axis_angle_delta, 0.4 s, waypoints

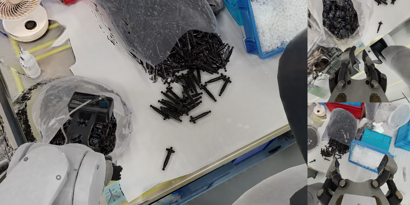R 450 -333 259, 75 24 -62, 31 -95 1, 121. L 308 203 166, 27 -22 -94, -61 -80 1, 18. Camera 91 210 843, 38 -20 -90, -47 -88 0

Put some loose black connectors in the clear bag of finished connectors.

left position: -2.7 -10.4 -4.7; rotation: 0.27 0.40 -0.88 8.6; gripper: 1.6
